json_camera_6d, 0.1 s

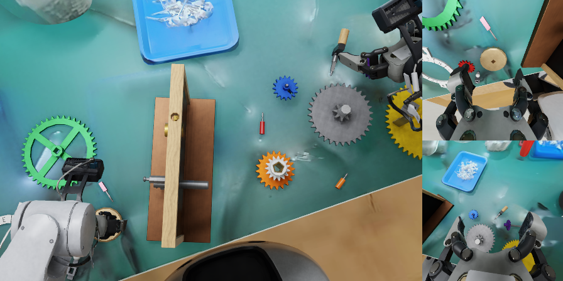R 274 -182 759, -43 -56 71, 85 -53 10, 121. L -221 165 861, 0 16 99, 100 4 -1, 88. Camera 946, 0 -18 -98
{"right": {"position": [0.274, -0.182, 0.759], "rotation": [-0.318, -0.639, -0.701, 0.845, -0.526, 0.096], "gripper": 0.121}, "left": {"position": [-0.221, 0.165, 0.861], "rotation": [0.041, -0.986, 0.159, 0.999, 0.041, -0.005], "gripper": 0.088}}

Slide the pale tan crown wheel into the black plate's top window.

{"right": {"position": [0.274, -0.182, 0.759], "rotation": [-0.318, -0.639, -0.701, 0.845, -0.526, 0.096], "gripper": 0.121}, "left": {"position": [-0.220, 0.169, 0.870], "rotation": [0.043, -0.985, 0.168, 0.999, 0.042, -0.007], "gripper": 0.088}}
